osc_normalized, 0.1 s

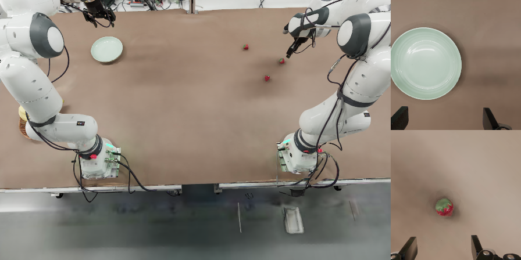R 536 -565 103, -2 -1 -100, 71 -70 -1, 64. L 634 486 231, 0 -1 -100, -1 -100 1, 85. Camera -312 24 1131, 35 -1 -94, -3 -100 0

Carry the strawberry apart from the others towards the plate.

[-0.001, -0.001, -0.030, 0.006, -0.003, 0.023, -0.51, 0.002, -0.002, -0.020, 0.000, 0.000, 0.000, -1.00]
